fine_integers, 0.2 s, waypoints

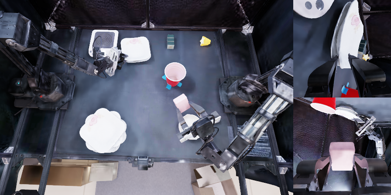R -130 -141 236, 87 47 -17, -49 84 -21, 35. L 185 111 56, 67 -51 -54, 40 -35 84, 18. Camera -314 -22 805, 35 2 -94, 3 -100 -1
-13044,-14124,23632,-6042,16346,2022,3519,18530,11074,5643,19768,9392,5565,1838

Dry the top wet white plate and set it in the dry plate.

-13026,-14111,23609,-6043,16357,2044,0,18480,10895,5644,19763,9458,5518,1887
